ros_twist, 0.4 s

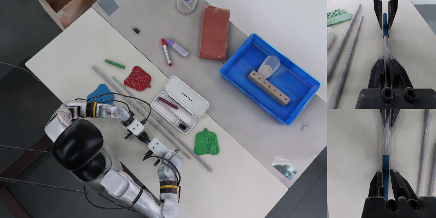R 184 -170 27, 0 30 -95, 100 -4 -1, 12. L 190 -80 18, -6 -89 -46, -100 6 0, 7. Camera 65 -269 1431, 19 16 -97, 65 -76 1

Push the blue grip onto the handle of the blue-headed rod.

right_twist: {linear: {x: -0.001, y: 0.006, z: -0.001}, angular: {x: 0.00, y: 0.01, z: -0.02}}
right_gripper: {position: 0.007}
left_twist: {linear: {x: 0.000, y: -0.001, z: 0.003}, angular: {x: -0.03, y: -0.01, z: -0.02}}
left_gripper: {position: 0.000}
